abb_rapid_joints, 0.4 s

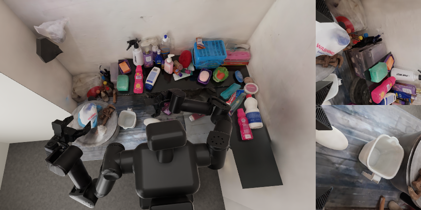R joints -55 -30 73 -117 -6 57 54, 364 70 199, -1 49 -87, 97 24 12, 98. L joints 25 26 75 -152 7 74 -86, 270 448 423, 77 -28 -58, -36 -93 -3, 103. Camera -34 20 1391, 34 -1 -94, -8 -100 -2
T_ROB_R: MoveAbsJ [-55.5,-30.0,72.8,-117.1,-5.6,56.9,54.3], vmax, fine, tool0;
T_ROB_R: g_MoveTo 98.1;
T_ROB_L: MoveAbsJ [25.5,25.5,75.4,-151.7,6.9,73.6,-86.0], vmax, fine, tool0;
T_ROB_L: g_MoveTo 103.0;

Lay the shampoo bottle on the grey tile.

T_ROB_R: MoveAbsJ [-74.3,-37.5,77.5,-120.5,-8.3,42.7,68.4], vmax, fine, tool0;
T_ROB_R: g_MoveTo 97.4;
